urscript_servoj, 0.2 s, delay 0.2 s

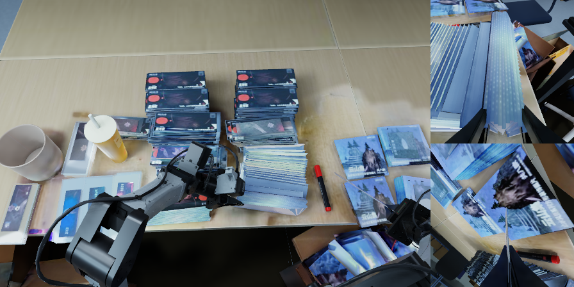R joints -64 88 53 -33 -34 66, 227 -481 99, 64 -3 -77, -64 54 -55, 1. L joints -29 109 61 -15 53 56, 281 -80 75, -15 -83 -53, -99 16 2, 34. Camera 28 -12 881, 47 0 -88, -3 -100 -1
servoj([-1.1159, 1.5405, 0.9294, -0.5795, -0.5871, 1.1590]) # right
rq_move(252) # right
servoj([-0.5071, 1.9066, 1.0690, -0.2603, 0.9241, 0.9781]) # left
rq_move(167) # left

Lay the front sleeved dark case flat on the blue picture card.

servoj([-1.2023, 1.5937, 0.7845, -0.2375, -0.7175, 1.1888]) # right
rq_move(255) # right
servoj([-0.5096, 1.9076, 1.0709, -0.2568, 0.9229, 0.9744]) # left
rq_move(133) # left
